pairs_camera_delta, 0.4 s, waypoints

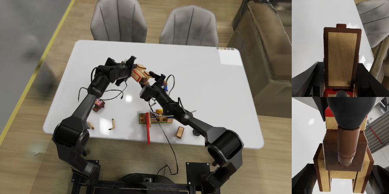R 9 -84 881, -48 -62 62, 52 -77 -37, 63. L -69 -131 865, 36 -20 91, 53 -76 -38, 31. Camera 960, 0 -51 -86

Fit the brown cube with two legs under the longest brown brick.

R: position x=-9 y=-9 z=-29 rotation rx=+4.3 ry=-3.7 rz=-0.1 grip=-40 | L: position x=+4 y=+11 z=+25 rotation rx=-2.7 ry=-0.6 rz=+0.8 grip=-31
